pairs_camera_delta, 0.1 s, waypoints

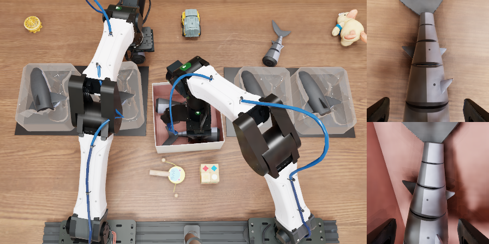R 48 29 908, 11 58 80, 2 -81 59, 54. L -147 -239 984, -4 4 100, 100 -7 4, 65. Camera 907, 1 -31 -95

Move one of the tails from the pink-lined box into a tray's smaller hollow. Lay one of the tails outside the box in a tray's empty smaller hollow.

R: position x=+4 y=-2 z=+0 rotation rx=+1.5 ry=+1.0 rz=+0.4 grip=+1 | L: position x=+0 y=+7 z=+6 rotation rx=-1.3 ry=+0.0 rz=-0.6 grip=+1
